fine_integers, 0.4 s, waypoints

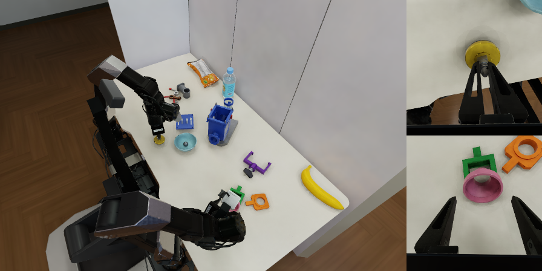R 228 -334 57, 70 37 -61, 38 -92 -11, 74. L 167 89 48, -1 -1 -100, -26 -97 1, 12. Camera -15 -563 831, 34 54 -77, 85 -53 0
22771,-33414,5712,-25622,-4465,-12219,7357,16700,8873,4764,31033,-4124,-124,1237

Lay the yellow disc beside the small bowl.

22905,-33378,5408,-25642,-4435,-12127,7454,16979,9092,4528,31067,-4086,-102,0
